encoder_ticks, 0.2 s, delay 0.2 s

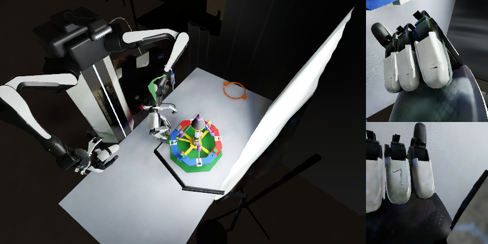R joints -60 -27 52 62 -40 13, 277 -218 125, 50 82 -29, 20 22 96, 90, tips 35 125 70, 36 9 77, 23 74 8, 39 72 -5, 53 72 -17. L joints 34 -70 37 112 28 11, 369 51 82, 18 10 -98, 44 -90 -1, 46, tips 29 -108 73, 30 -36 77, 20 -74 9, 32 -73 -5, 47 -73 -20. Camera 792 -290 1024, -36 40 -84, 74 67 0
1360,1741,2639,2749,1598,2193,90,35,125,70,36,9,77,23,74,8,39,72,-5,53,72,-17,2433,1250,2471,3323,2365,2173,46,29,-108,73,30,-36,77,20,-74,9,32,-73,-5,47,-73,-20

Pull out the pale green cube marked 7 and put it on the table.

1360,1741,2639,2749,1598,2193,95,35,125,70,36,9,77,23,74,8,39,72,-5,53,72,-17,2463,1210,2505,3384,2374,2108,43,29,-108,73,30,-36,77,20,-74,9,32,-73,-5,47,-73,-20
